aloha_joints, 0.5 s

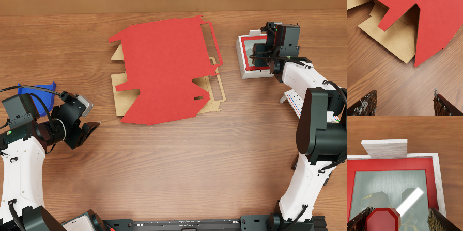R joints -3 124 81 -4 -4 -3, 551 -273 61, 68 3 -74, 3 -100 -1, 46. L joints 24 79 48 -40 41 61, 297 261 142, 50 -50 -71, -70 -72 1, 54. Camera 29 36 910, 33 -1 -94, -3 -100 0
[0.413, 1.370, 0.840, -0.700, 0.710, 1.059, 0.56, -0.057, 2.169, 1.417, -0.078, -0.073, -0.057, 0.49]

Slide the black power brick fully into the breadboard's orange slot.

[0.413, 1.370, 0.840, -0.700, 0.710, 1.059, 0.56, -0.084, 1.991, 1.536, -0.368, -0.106, -0.110, 0.49]
